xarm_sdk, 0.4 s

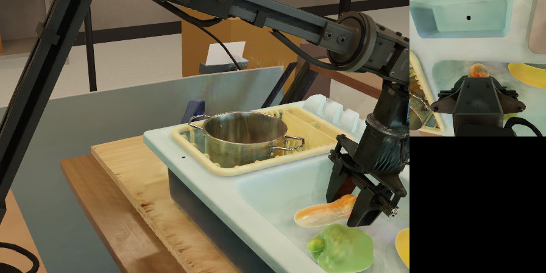R 369 2 27, -18 19 -97, -1 -98 -19, 31. Camera 15 -396 329, 39 83 -40, 90 -43 0
arm.set_servo_cartesian([368.6, 2.2, 27.2, -168.8, 10.2, 1.1])
arm.set_gripper_position(477)

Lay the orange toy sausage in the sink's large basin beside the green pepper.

arm.set_servo_cartesian([367.2, 2.0, 13.7, -167.8, 10.7, 0.8])
arm.set_gripper_position(383)
